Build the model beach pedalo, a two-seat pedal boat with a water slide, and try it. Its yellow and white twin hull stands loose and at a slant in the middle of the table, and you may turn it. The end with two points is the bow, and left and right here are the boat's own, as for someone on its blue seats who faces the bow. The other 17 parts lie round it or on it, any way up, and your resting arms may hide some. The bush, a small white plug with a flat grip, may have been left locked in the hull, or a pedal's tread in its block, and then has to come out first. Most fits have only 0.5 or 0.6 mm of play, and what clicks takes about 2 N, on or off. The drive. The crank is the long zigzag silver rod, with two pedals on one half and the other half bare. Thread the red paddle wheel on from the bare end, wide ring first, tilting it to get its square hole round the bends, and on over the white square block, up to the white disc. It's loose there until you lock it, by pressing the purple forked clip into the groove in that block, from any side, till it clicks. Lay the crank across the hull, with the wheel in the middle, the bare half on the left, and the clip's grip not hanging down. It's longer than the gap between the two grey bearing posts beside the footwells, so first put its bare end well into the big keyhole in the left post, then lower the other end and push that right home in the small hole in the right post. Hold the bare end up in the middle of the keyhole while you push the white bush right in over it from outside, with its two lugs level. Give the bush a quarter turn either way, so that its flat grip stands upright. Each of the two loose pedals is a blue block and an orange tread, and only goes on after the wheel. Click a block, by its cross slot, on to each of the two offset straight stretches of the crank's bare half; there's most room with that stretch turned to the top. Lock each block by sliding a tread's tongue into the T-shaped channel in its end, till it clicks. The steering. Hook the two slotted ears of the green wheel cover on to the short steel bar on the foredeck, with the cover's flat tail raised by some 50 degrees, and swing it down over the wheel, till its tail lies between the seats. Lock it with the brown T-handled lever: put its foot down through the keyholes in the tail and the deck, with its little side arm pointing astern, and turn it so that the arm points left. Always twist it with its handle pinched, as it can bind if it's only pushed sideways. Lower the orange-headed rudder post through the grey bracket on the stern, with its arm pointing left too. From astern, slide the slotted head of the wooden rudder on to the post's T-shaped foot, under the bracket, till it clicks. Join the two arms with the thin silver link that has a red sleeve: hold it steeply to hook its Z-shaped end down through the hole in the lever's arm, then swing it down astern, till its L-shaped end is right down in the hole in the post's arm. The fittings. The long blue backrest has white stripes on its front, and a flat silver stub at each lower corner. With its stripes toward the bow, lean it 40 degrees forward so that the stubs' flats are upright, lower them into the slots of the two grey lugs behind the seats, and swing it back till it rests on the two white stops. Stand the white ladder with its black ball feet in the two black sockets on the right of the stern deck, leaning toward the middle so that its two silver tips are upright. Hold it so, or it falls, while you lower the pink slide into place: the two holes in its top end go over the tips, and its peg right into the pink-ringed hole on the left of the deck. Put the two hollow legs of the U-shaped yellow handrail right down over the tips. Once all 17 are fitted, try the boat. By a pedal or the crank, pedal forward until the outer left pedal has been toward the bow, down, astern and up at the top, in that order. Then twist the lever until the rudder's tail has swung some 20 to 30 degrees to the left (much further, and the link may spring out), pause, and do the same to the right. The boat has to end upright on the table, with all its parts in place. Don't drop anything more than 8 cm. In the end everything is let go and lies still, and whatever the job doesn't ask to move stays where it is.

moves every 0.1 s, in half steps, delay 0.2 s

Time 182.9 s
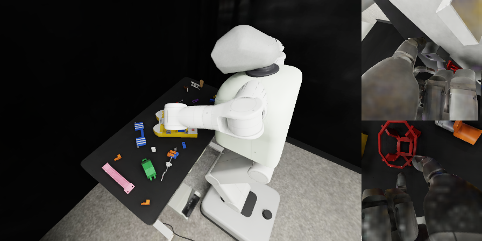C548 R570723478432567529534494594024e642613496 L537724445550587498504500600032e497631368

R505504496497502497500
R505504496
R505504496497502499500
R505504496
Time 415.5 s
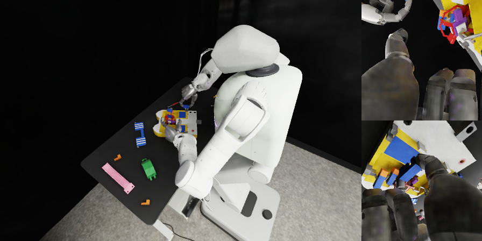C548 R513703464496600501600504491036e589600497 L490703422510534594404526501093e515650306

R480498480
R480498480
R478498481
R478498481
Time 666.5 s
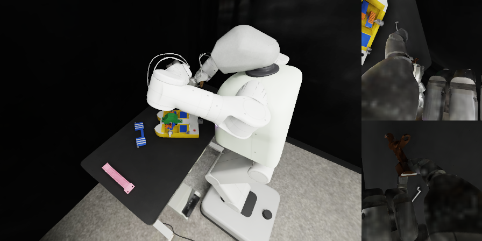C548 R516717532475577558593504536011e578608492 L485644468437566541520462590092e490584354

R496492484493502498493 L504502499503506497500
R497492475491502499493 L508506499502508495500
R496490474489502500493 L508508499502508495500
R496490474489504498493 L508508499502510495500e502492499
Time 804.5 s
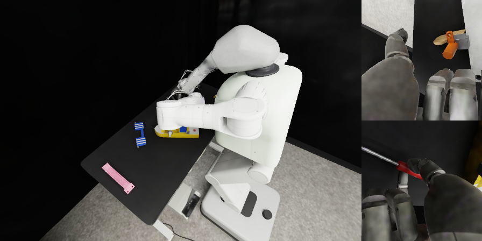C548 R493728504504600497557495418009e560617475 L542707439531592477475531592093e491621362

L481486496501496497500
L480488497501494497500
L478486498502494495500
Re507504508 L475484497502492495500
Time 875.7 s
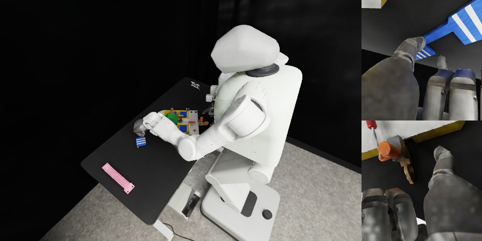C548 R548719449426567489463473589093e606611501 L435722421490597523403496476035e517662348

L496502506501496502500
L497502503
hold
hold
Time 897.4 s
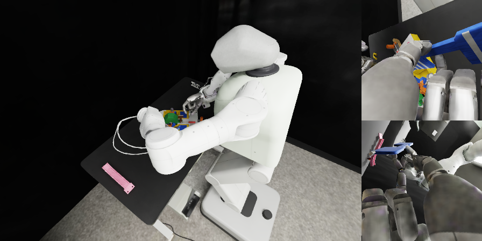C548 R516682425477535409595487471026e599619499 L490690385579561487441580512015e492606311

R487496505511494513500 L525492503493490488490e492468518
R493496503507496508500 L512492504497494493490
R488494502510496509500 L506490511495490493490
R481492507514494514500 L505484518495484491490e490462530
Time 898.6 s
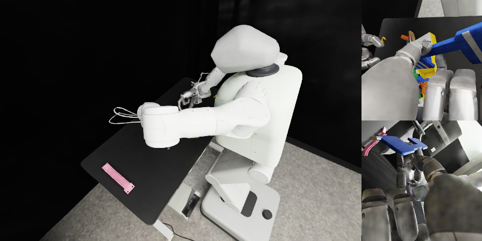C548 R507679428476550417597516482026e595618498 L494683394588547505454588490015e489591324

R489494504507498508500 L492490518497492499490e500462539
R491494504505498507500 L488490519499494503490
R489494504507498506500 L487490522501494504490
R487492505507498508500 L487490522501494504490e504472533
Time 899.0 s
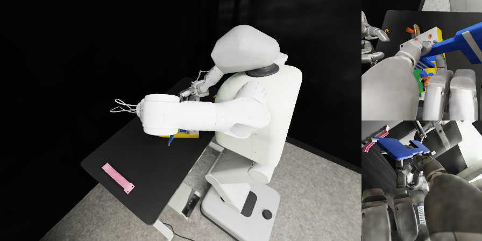C548 R505677429475553419596522484026e594617498 L492681398588546510455588486015e489586329

R487492505507498508500e502506499 L487490522499492503490e505466541
R487494505507498506500e502508499 L486490525500494504490
R489496506507498506500 L488492524501494504490
R489494504507498508500 L488490524501492502490e507476536
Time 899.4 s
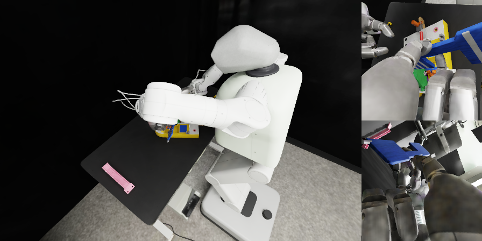C548 R502676430473556422595528487026e593617498 L489679403586549516454587484015e489581335

R486492503507498508500 L488490524501492502490e510468543
R485492506507498506500 L488490526500496506490
R486492508507498506500 L490492525500496506490
R488492507507498508500 L490492525
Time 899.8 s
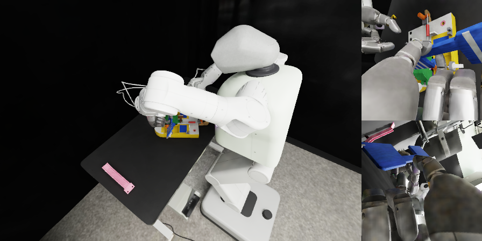C548 R499674431471559424594533490026e592616497 L487677408584551521452586482015e491578341

R487492505507498508500 L490492523501496504490e513476544
R485492506507500506500 L491494523501496504490e517470551
R487492505507500506500 L492492524502498506490
R488494507507498506500 L493494522
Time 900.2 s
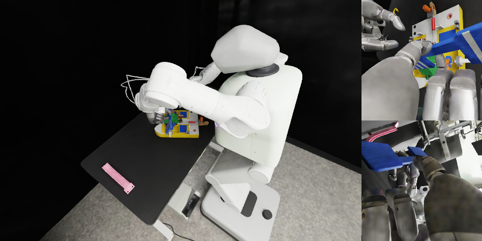C548 R496673432469561427592538493026e590615497 L484675413582553524450585482015e492575347

R489494506505498507500 L492494518501496504490e511486530
R491494504504500505500 L495494515e515482535
R494496502 L498496511
R493496505503500503500 L500498504
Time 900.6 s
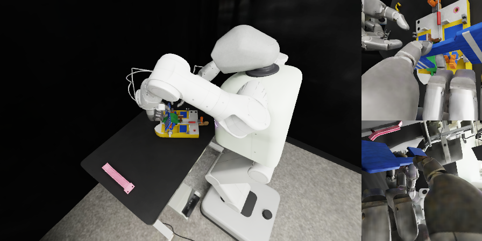C548 R494672434467562429591542495026e589614497 L483674417580555526449584481015e494572352

R489496506506500504500
R489494506507498506500 Le510490520
R491496505504498505500e502506499 Le514488525
R491496505504500505500e502506499
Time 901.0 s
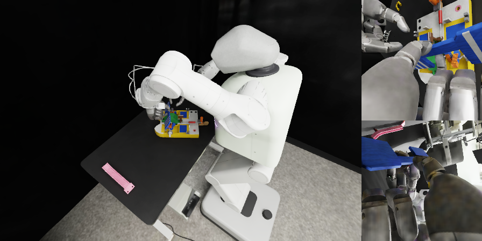C548 R492671435466564431589545497026e589614497 L483674418580554526449584481015e495571355

R493498505
R493496505503500503500
R494496502
R494496502503500503500 Le512492519
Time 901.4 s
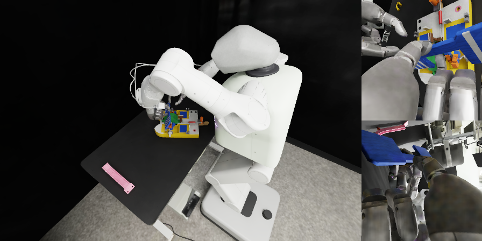C548 R491670436464565433588547498026e588614496 L483674418580555526449584481015e496570357

R495498504 Le512492519
R495498504503500503500
R494498502
R494498502503500503500
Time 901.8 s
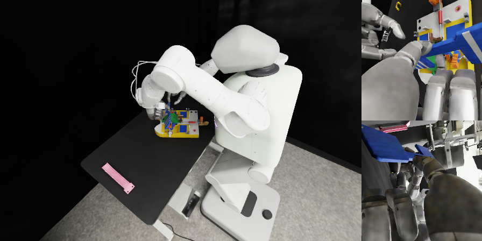C548 R489669436463565434587548499026e588614496 L483673418580555526449584482015e497569359

R495496504
R495496504503500503500
R494498502 Le507494512
R494498502503500503500 Le508494514
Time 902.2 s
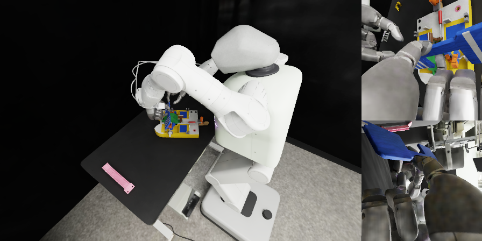C548 R488669437462566435587550500026e587613496 L483674418580555526449584481015e498569360

R495498504
R497498503
hold
hold
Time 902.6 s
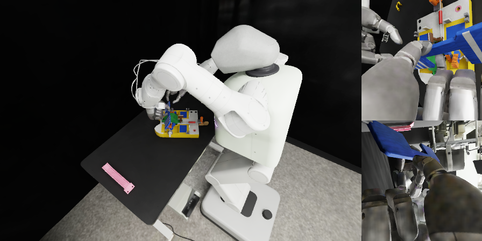C548 R487669438461566436586551500026e587613496 L483673418580554526449584482015e498569361

hold
hold
hold
hold
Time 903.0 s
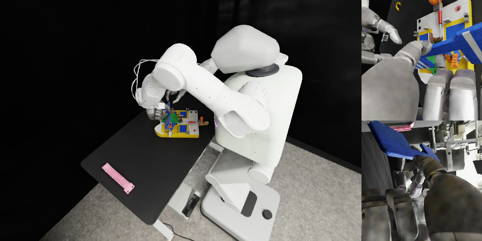C548 R487668438461566436586551500026e587613496 L483674418580555526449584481015e498569361

R498506494502500499490
R494510489502500499490
R493512488
R496510489
R496510491
R495510493
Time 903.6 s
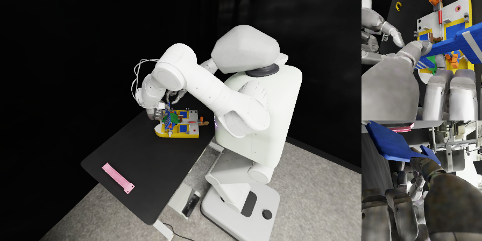C548 R486670435461567437586551501017e585614495 L483674418580555526449584481015e499569361

R495508493
R498508494
R498508494
R498508494
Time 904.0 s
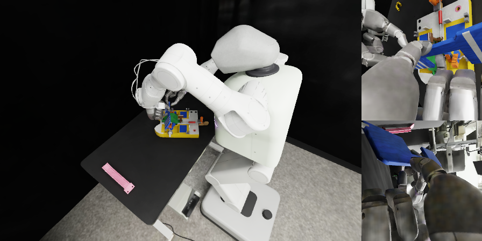C548 R485672434461567437586551501017e584615494 L483674418580555526449584481015e499569361

R498506494
R499506496
R497506497
R497506497
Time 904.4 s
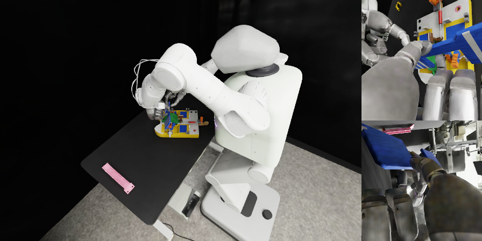C548 R485673433461567437586551501017e583616494 L483674418580555526449584481015e499569361

R499504496
R499504496
R499504496
R499506496
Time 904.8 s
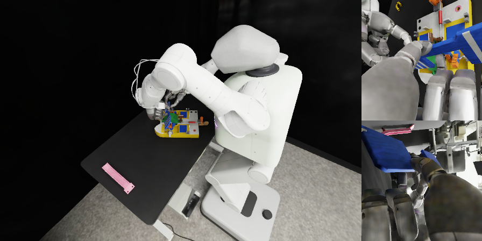C548 R484674432461567437586551501017e582616493 L483674418580555526449584481015e499569361

R499506496
R498506494
R497506497
R499504498
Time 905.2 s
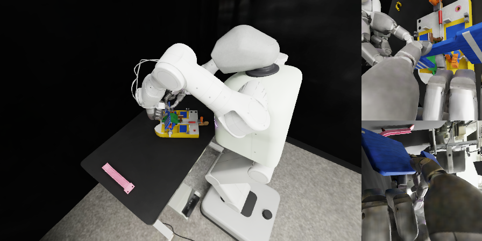C548 R484674431461567437586551501017e581617493 L483674418580555526449584481015e499569361

hold
hold
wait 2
R500500500502502499484
R500500500502502499484
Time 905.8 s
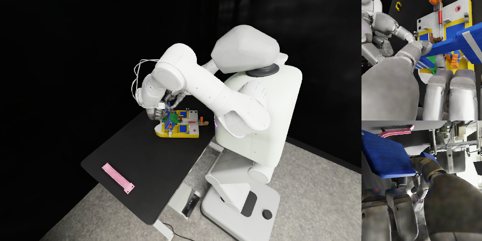C548 R484675431461567437586551501017e581617492 L483674418580555526449584481015e499569361

hold
hold
hold
hold
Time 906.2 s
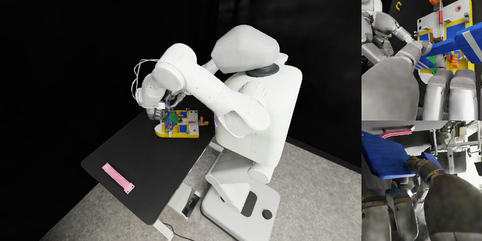C548 R484675431461567437586551501006e581617492 L483673418580554526449584482015e499569361

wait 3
L500502500500500500520
L500502500500500500520
L500500500500500500514
hold
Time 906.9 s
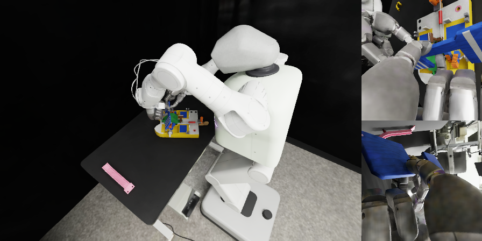C548 R484675431461568438586551501005e581616492 L483674418580554526449584482021e499569361

hold
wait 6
L490494497
L480488493
L477484491
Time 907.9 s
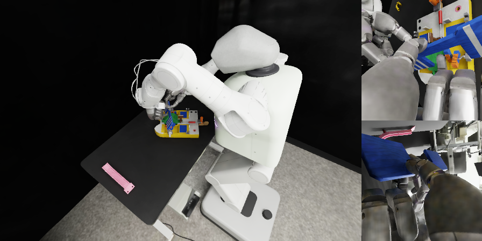C548 R484675431461568438586551501005e581616492 L483673418580554526449584482029e498569361

L477484491
L477484491
L487492494
L497498499
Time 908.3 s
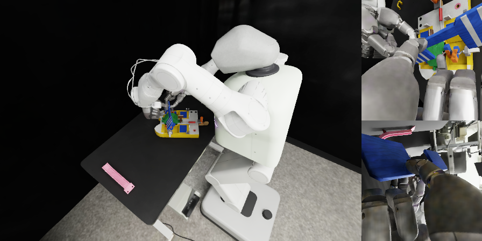C548 R484675431461568438586551501005e581616492 L477670416580554526449584482029e498568360

hold
hold
R508502510502500489498
R515502518502502478498
R517502521504502477498
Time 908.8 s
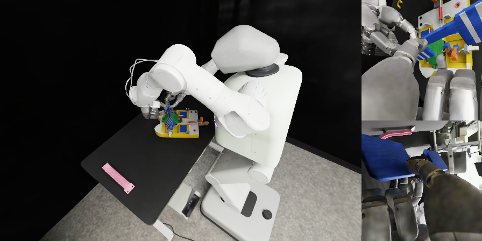C548 R484675431462568438587549501005e581616493 L477670416580555526449584482029e498568359

R517504521504502477498
R517506521503504475498
R518508519504504477498
R518512519502502478498 Le507496512
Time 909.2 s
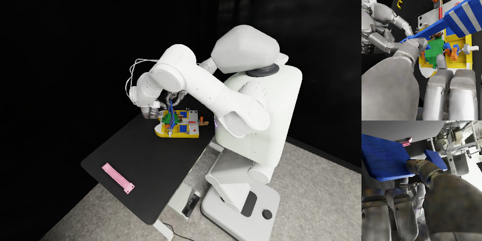C548 R488676435474576440594533500005e583611494 L477669416580554526449584481029e498568360

R516514520502502478498 Le508494514
R515514518505502479498
R511510513503502486498
R511510513503500484498
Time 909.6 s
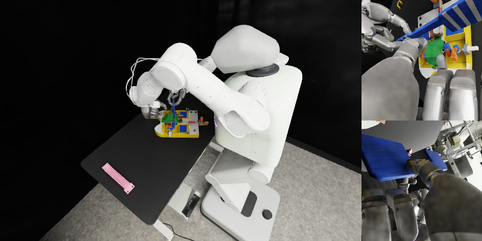C548 R492679440487581443599515499005e585608495 L477669416580554526449584482029e499568361

R516516515503502480498e492484497
R516516515503502480498
R511512513503500484498
R508508510502500489498 L507508502503498503540
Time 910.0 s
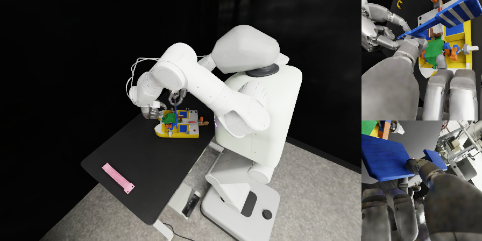C548 R494681442496583444600504497005e584606495 L477670416580555526449584481029e499568361

R507508508501502491498 L514518503508498505540
R507508508501502491498 L516522503508498505540
R509508507502500489498 L518522502508498505528
R507508508502500489498 L519522504508500505516
